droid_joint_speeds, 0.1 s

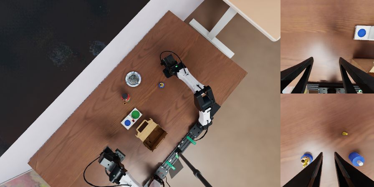R joints -16 123 93 -49 -1 -1, 435 -385 66, 20 -6 -98, -27 -96 0, 29. L joints 5 89 78 -64 1 6, 328 284 183, 25 1 -97, -1 -100 -1, 62. Camera 358 -5 1345, 10 -9 -99, -75 -66 -1

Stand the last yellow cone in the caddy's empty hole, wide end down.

[-0.15, 0.11, 0.07, 0.16, 0.04, 0.04, 0.67, 0.00, 0.00, 0.00, 0.00, 0.00, 0.00, 0.36]
